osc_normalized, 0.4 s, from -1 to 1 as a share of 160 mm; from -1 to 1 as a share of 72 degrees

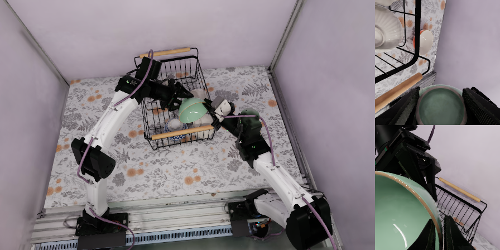R 329 -136 320, 77 64 -3, 62 -73 30, 7. L 371 -69 295, 3 -83 -56, 21 -54 81, 46. Camera -128 -38 1000, 48 -3 -87, -9 -100 -2

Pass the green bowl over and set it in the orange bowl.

[-0.088, -0.150, -0.009, -0.021, 0.102, -0.050, 0.99, 0.075, 0.074, -0.031, 0.044, -0.007, 0.008, -0.49]
